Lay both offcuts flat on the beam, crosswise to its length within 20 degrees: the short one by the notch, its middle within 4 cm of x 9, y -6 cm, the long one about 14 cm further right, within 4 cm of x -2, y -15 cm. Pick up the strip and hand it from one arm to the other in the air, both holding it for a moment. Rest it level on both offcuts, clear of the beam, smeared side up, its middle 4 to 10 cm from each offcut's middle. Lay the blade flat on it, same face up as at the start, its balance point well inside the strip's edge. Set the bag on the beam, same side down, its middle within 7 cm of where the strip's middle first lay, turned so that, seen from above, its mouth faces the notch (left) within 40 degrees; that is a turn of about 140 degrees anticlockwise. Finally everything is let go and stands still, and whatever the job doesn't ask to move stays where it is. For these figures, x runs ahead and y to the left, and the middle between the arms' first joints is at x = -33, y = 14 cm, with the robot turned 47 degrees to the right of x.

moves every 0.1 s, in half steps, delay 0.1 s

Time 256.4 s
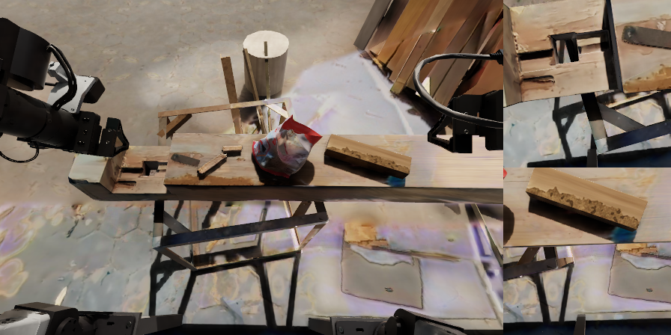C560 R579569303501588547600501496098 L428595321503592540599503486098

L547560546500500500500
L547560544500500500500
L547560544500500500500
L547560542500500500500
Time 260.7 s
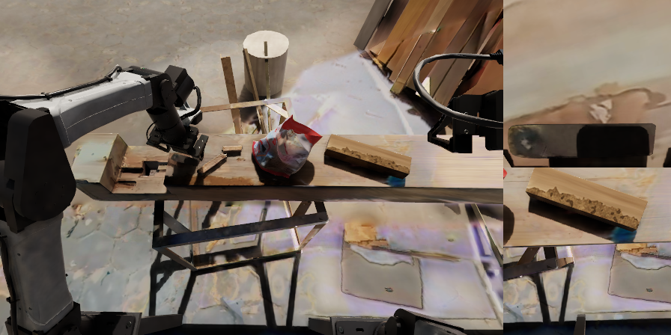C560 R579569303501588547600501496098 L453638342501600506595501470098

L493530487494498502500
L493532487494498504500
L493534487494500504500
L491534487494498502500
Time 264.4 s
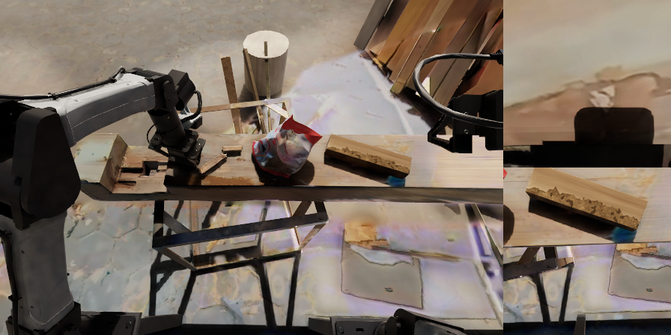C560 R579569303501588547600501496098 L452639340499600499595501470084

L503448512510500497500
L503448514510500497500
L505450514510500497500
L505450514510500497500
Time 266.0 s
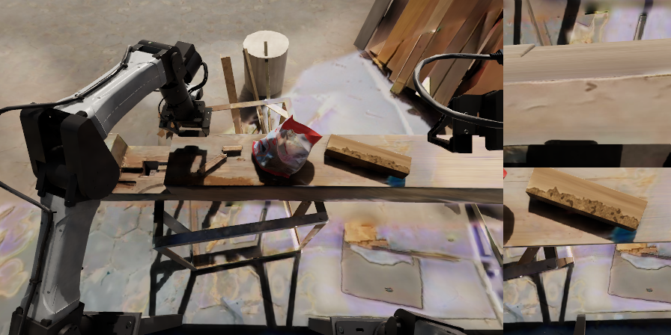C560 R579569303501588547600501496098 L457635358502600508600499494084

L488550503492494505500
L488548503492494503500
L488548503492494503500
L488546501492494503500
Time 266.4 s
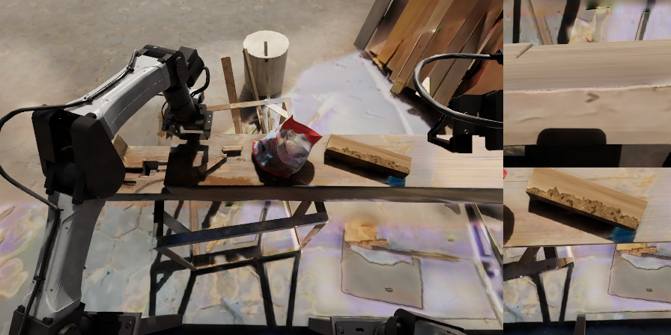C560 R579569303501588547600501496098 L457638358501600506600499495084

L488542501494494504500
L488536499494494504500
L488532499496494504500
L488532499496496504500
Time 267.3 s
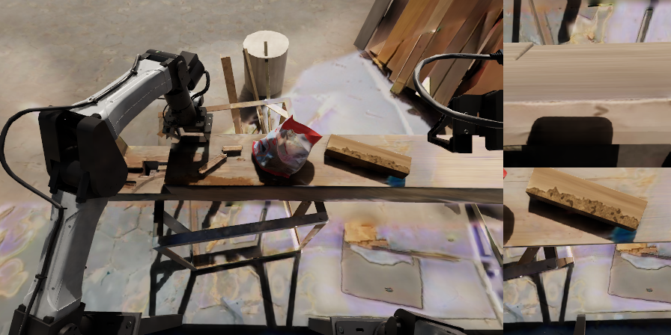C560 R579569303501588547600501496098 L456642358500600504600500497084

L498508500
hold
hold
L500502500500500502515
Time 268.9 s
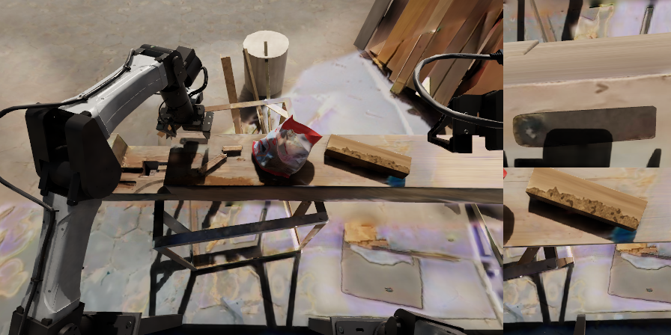C560 R579569303501588547600501496098 L458634356501600508599500485094

L578444478517560485495
L565446487517560483494
L557442494519560481500
L550438498522562480493
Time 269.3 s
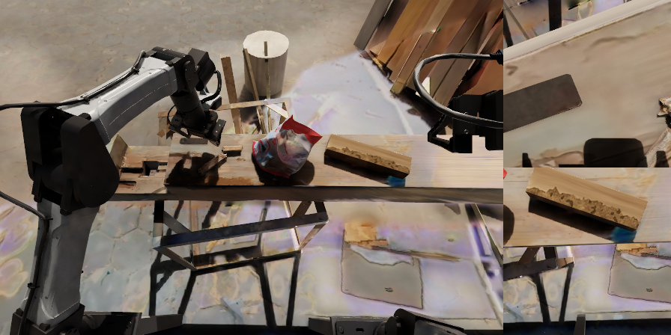C560 R579569303501588547600501496098 L466634352506600507593497462087

L548436498522562480495
L546436499522564480494
L546438499522564480500
L544440497520564479493
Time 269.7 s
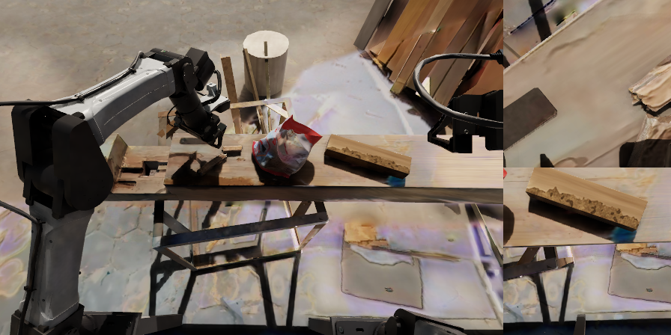C560 R579569303501588547600501496098 L469633351514599508577494437079

L542440495520564479495
L540440495520564479494
L538440495520566479500
L536440495520566479493
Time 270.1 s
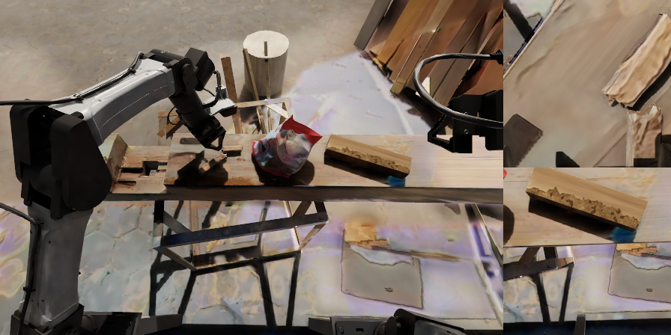C560 R579569303501588547600501496098 L472633350521598506557493418072

L536440495520566479495
L536440495518566479494
L536440497518564477500
L534442497518564477493
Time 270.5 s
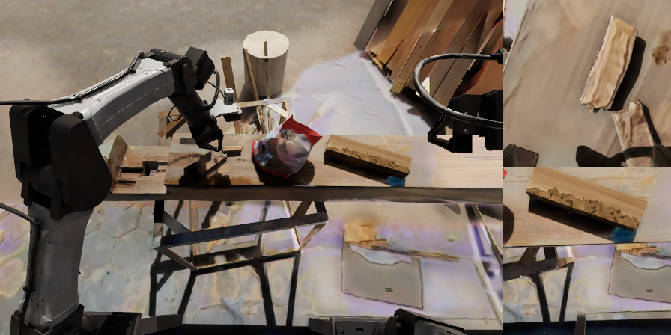C560 R579569303501588547600501496098 L476630350528596505531496405065

L529456492513564481495
L523466492509548485500
L519474493505532486500
L515480491501518488500
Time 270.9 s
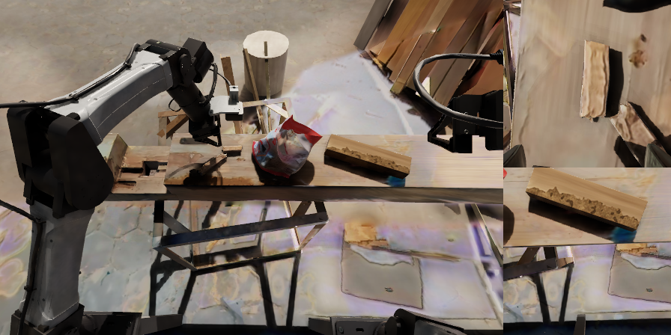C560 R579569303501588547600501496098 L478627350533595503508501400060

L513480493499512490500
L512480497499508490500
L514480497501506490500
L512482497501504490500
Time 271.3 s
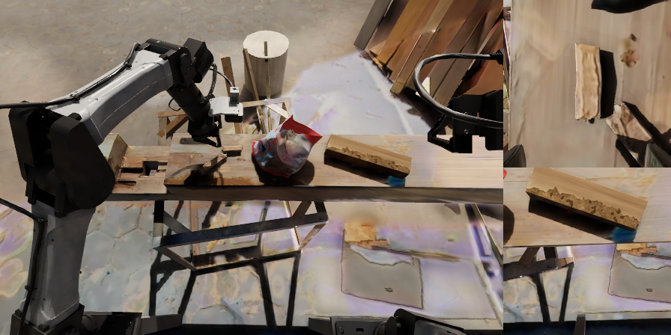C560 R579569303501588547600501496098 L478626350534594501504500400060

L508486497500502494500
L504488498
L502488500
L500490502
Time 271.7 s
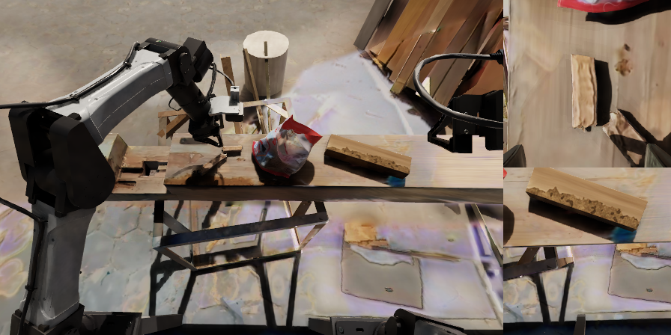C560 R579569303501588547600501496098 L479626349537593500503499400060

L500490502
L500490502
L500490502
L500490502
L500490502
L500490502
L500490502
L500492502
L500492502
L500494502
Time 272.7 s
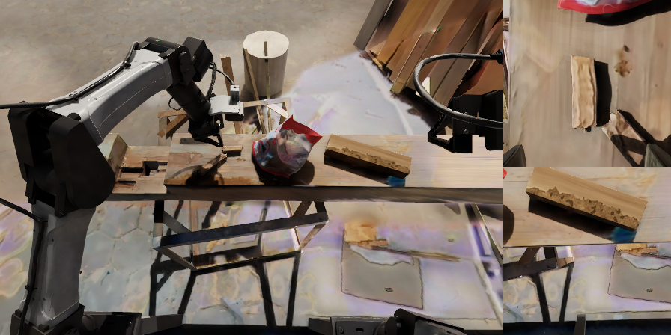C560 R579569303501588547600501496098 L479625349537593500503499400060

L500496502
hold
hold
hold
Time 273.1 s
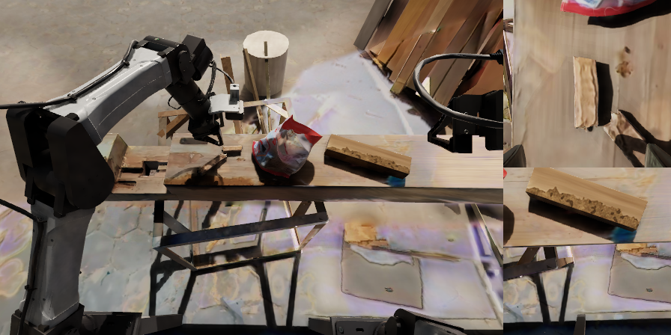C560 R579569303501588547600501496098 L480625349537593501503500400060

hold
L510520501
L520540499500498500500
L528554500
L528566500498496502500
L532566500
L530572498
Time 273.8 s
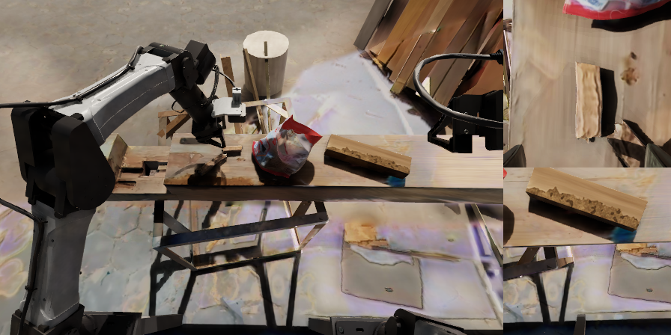C560 R579569303501588547600501496098 L482628350538592503505502400060

L522578496496498504500
L518578495494498504500
L514578495494498504500
L514576495492498503500
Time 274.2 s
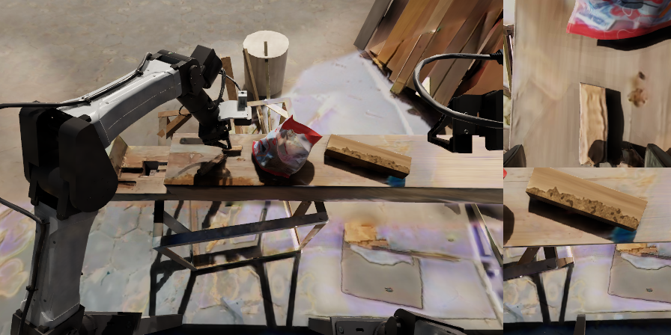C560 R579569303501588547600501496098 L485630351539592506505504400060

L513582491490498505500
L513582489490500505500
L513582489490500505500
L509578487490500505500
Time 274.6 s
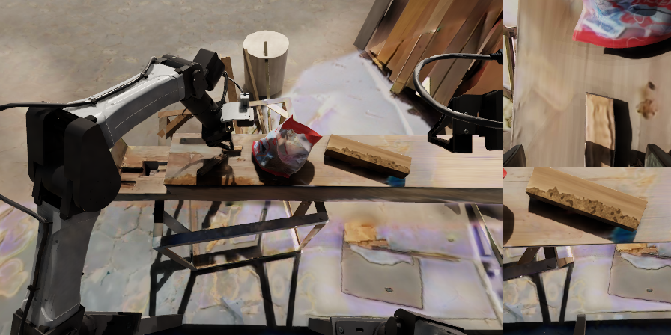C560 R579569303501588547600501496098 L486633351539592506506504400060

L507572486489500507500
L505570484489500507500
L503566486489500507500
L503564486490500505500
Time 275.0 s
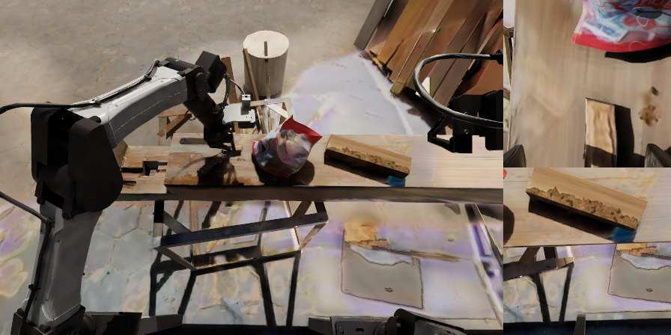C560 R579569303501588547600501496098 L487634351539592506506504400060

L503564486490500505500
L501558486490500505500
L501538488494500504500
L500512496
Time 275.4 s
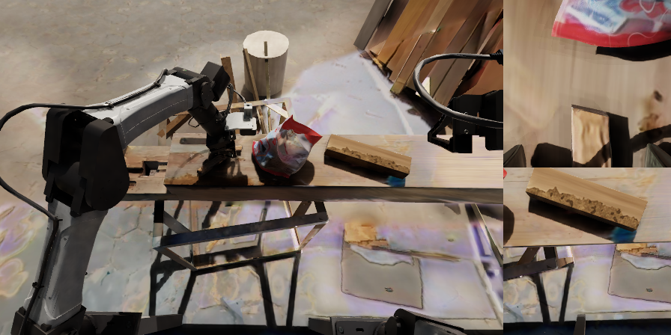C560 R579569303501588547600501496098 L487642349537593501506499400060

hold
hold
hold
hold
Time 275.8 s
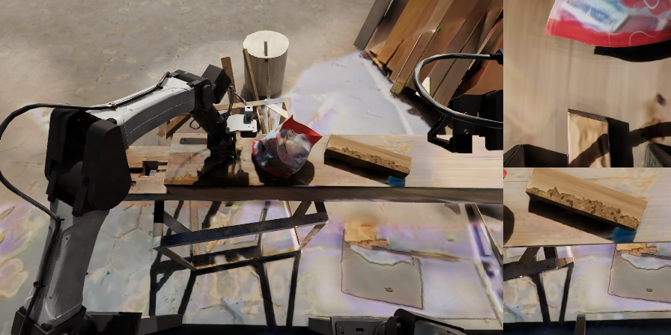C560 R579569303501588547600501496098 L487642350537593502506500400060

L500498498500500500460
L500498498500500500460
L498496496498500502460
L498496496498500502479
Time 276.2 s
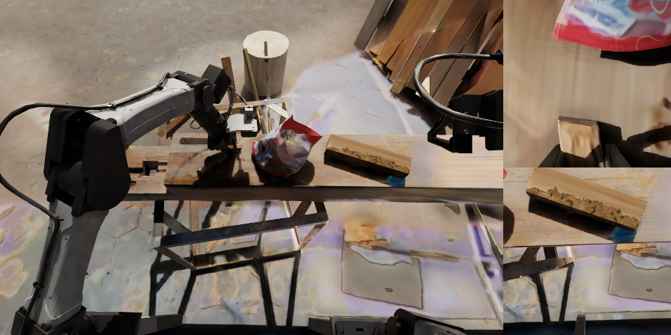C560 R579569303501588547600501496098 L487642351538593504507501400018

L498496496498502502484
L498496496498502502484
L498496496498500502484
L498462498
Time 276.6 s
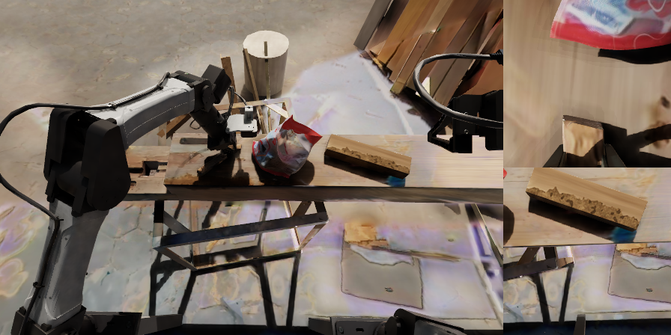C560 R579569303501588547600501496098 L487642350537593503507500400018

L500426502
L484412505502482498490
L466414503504468496490
L448442498504454498490
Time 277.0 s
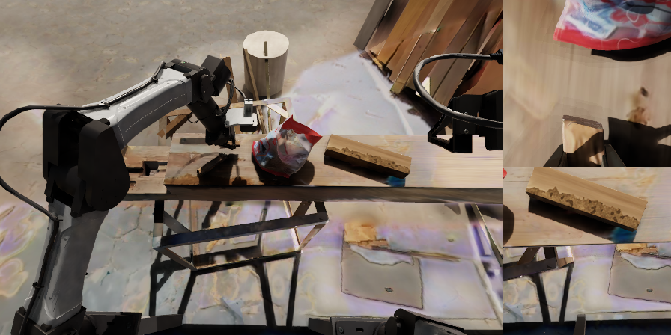C560 R579569303501588547600501496098 L486635348535594501511497401018

L445452508508446497490
L446462526514442495490
L449468536517438493490
L453470539519438493490
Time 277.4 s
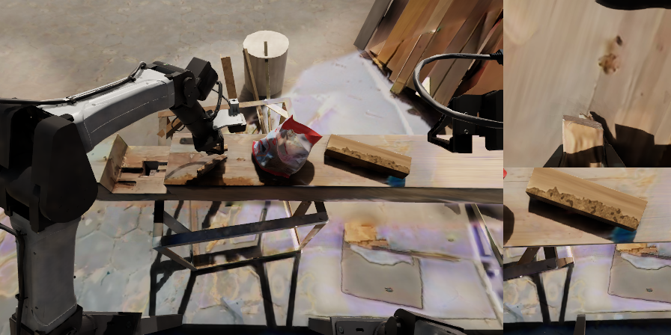C560 R579569303501588547600501496098 L476633342530595505535494407017

L455468539519438493490
L455464539521438493490
L453464539521438493490
L451466537521438493490
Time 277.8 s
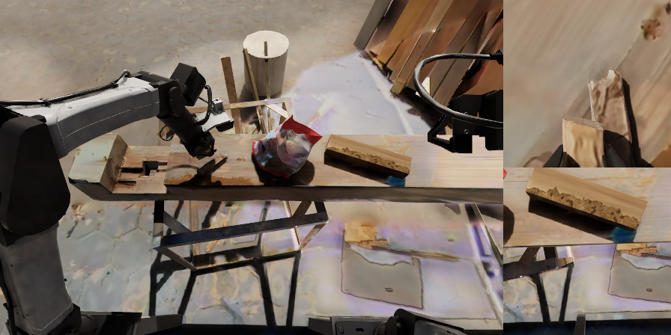C560 R579569303501588547600501496098 L469634342525596514560496420017

L451466537521438493490
L449468536521438493490
L449468536521436493490
L447468534520436495490
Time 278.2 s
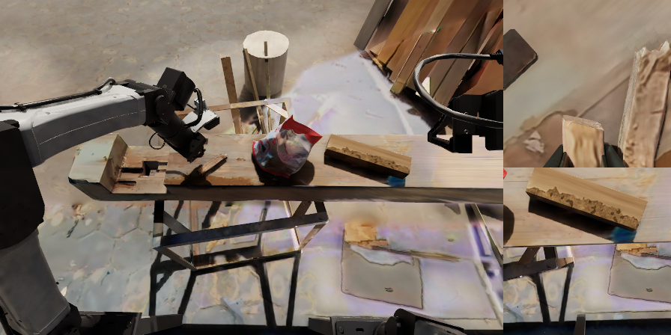C560 R579569303501588547600501496098 L462634341519596521580498440017

L447468534520436495490
L449468532520438495490
L451470533518438495490
L454476531518436497490
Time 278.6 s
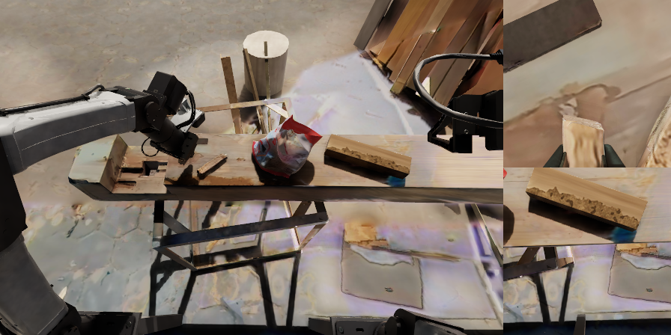C560 R579569303501588547600501496098 L455634341510596526593500464017

L454482531518436497490
L458492527518448497490
L462498527518460497490
L472500530520472495490
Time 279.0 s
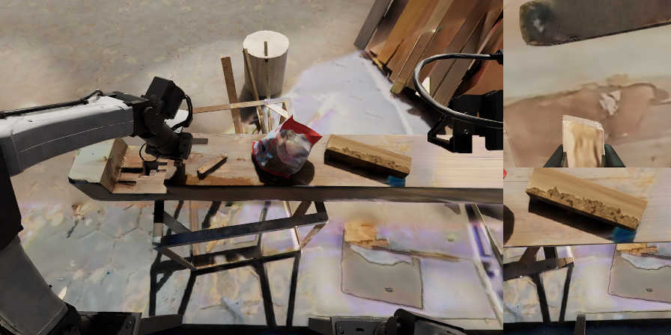C560 R579569303501588547600501496098 L450637340502596528599502487017

L481500535520482495490
L489498535520486495490
L491496535518490497490
L492500533516490497490
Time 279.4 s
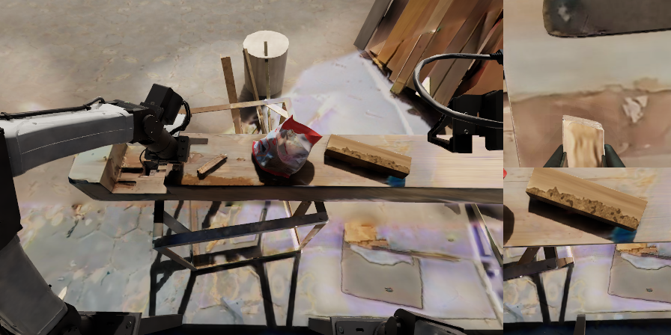C560 R579569303501588547600501496098 L449639340501595530600501493017

L490506529514492499490
L490512525512492499490
L490516523512492499490
L490514523510492499490
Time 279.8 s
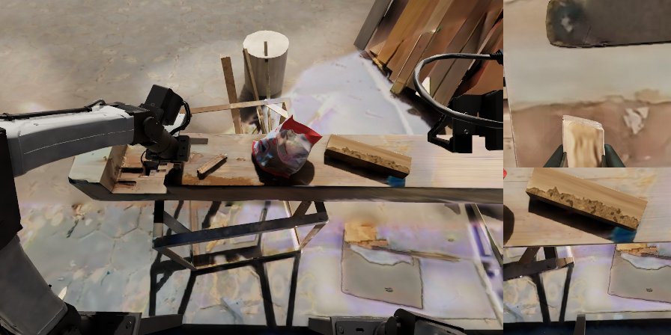C560 R579569303501588547600501496098 L449640341501595532600501495017

L490510523510494499490
L490504523510494501490
L490502521510496501490
L490502521510496501490
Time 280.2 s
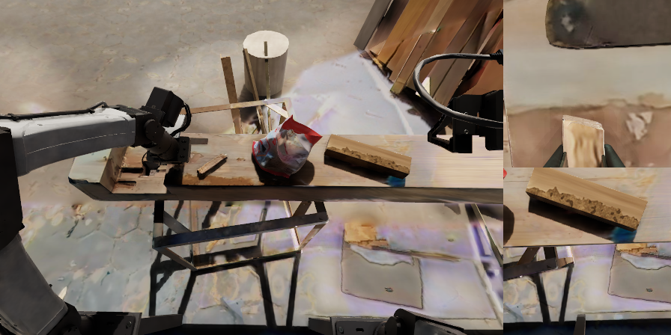C560 R579569303501588547600501496098 L449641341501594533600501495017

L490504521510496501490
L491502519508496501490
L493502514506496500490
L495500508
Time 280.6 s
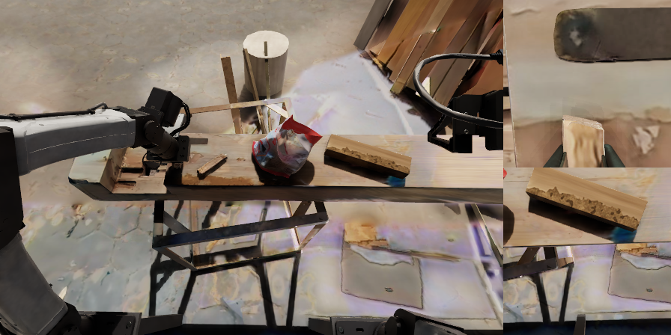C560 R579569303501588547600501496098 L448642344500593536600501497017

hold
hold
hold
hold
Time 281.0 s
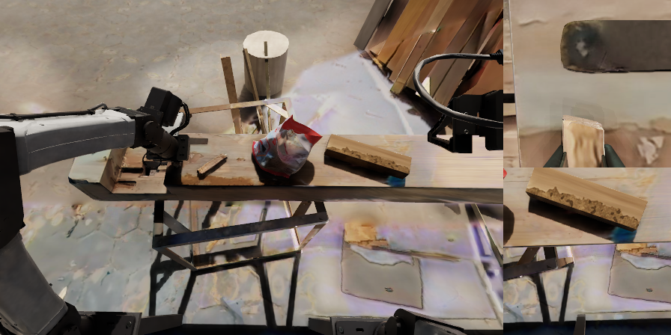C560 R579569303501588547600501496098 L448642344500593537600501498017

hold
L500500498498500500520
L500500498498500500520
L500500498498500500518
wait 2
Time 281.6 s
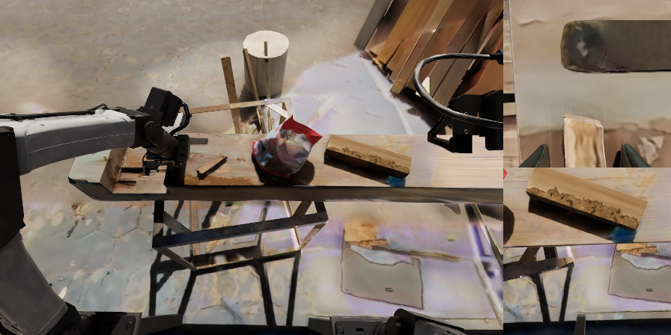C560 R579569303501588547600501496098 L447642344500593537600501498036

hold
hold
L502466502
L502434502
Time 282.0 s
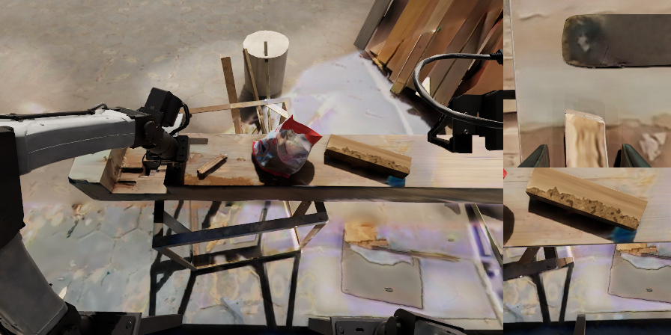C560 R579569303501588547600501496098 L447642343499594535600502498036

L518410497502510498500
L533394488504518496500
L550408474506524496500
L563428467506530496500
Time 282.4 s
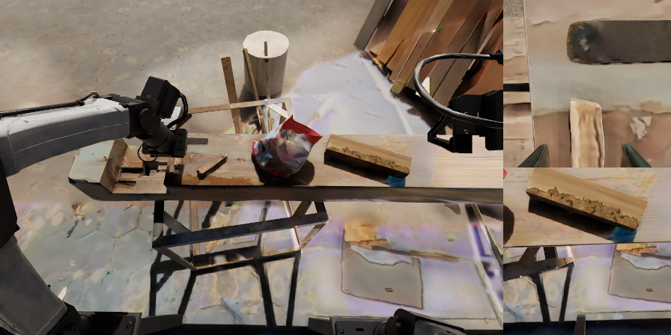C560 R579569303501588547600501496098 L448632343499594535600502495036

L567450463504536496507
L561464466504538496507
L548466471504540496507
L544466475504542496500
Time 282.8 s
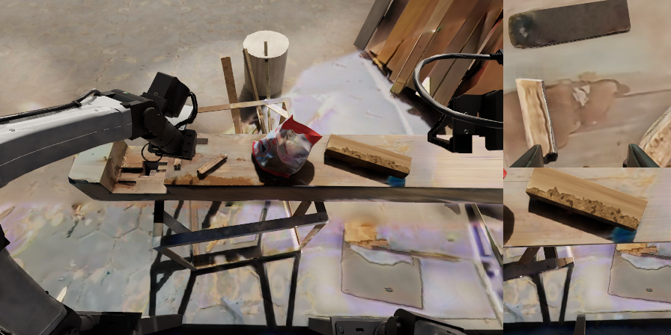C560 R579569303501588547600501496098 L456629338505594534598502480044

L540468477504542496505
L540470477504544496500
L538470479506546496505
L534470480506546496500
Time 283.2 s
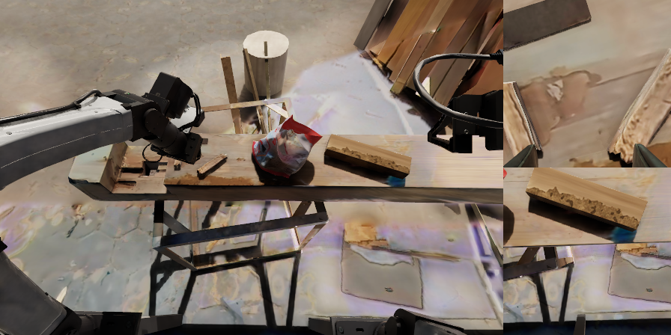C560 R579569303501588547600501496098 L460629336510594532593502464049

L532470480506546494505
L532470480504546494500
L530472480504548494505
L529470482504548494500
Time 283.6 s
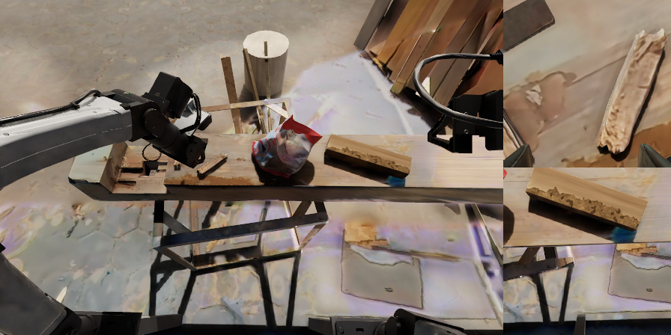C560 R579569303501588547600501496098 L462628335516594529585501448055

L529468484506548494505
L531468486506546494500
L529466492509536493500
L524466496509526493500
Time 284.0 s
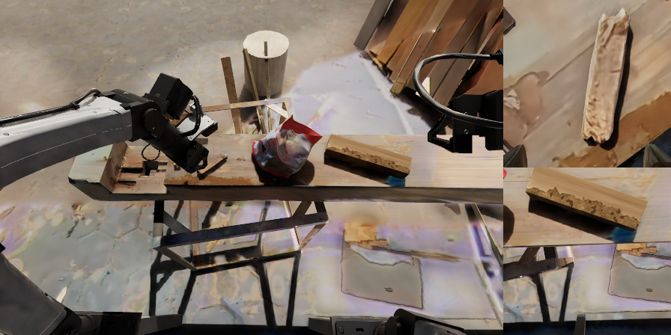C560 R579569303501588547600501496098 L464629332520595524575501434059

L522466500509516493500
L520466501509512493500
L520466501507510492500
L520466503507510492500
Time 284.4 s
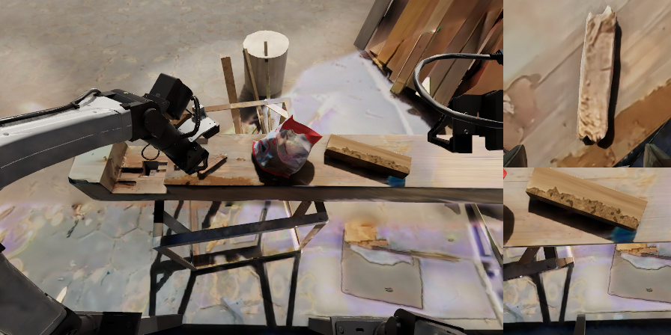C560 R579569303501588547600501496098 L465629332522595523572501430059

L516468503507508492500
L512474503506504494500
L506484500504502496500
L504494500
